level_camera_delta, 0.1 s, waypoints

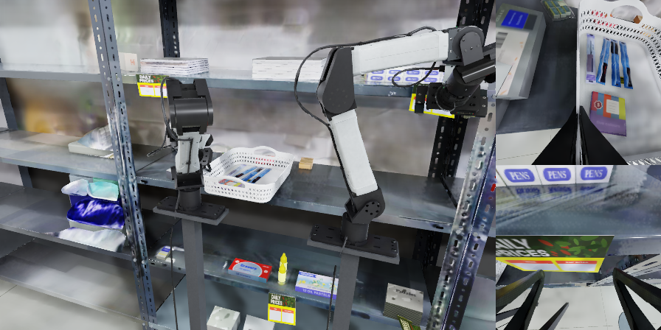R 490 153 801, 29 55 78, 94 0 -35, 98. L -140 413 1065, 37 71 60, 92 -19 -34, 3. Camera 473, 0 35 94, 100 -1 0

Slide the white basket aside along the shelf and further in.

L500500500500500501497
